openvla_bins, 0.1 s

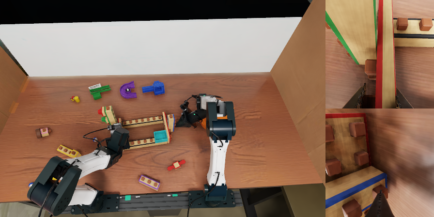R 79 91 1067, -77 44 46, 62 34 71, 0. L -219 149 1000, -11 -21 97, 99 -14 9, 27. Camera 964, 0 -56 -83

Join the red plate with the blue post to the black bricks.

128 128 128 129 127 128 0 128 128 128 128 128 128 0
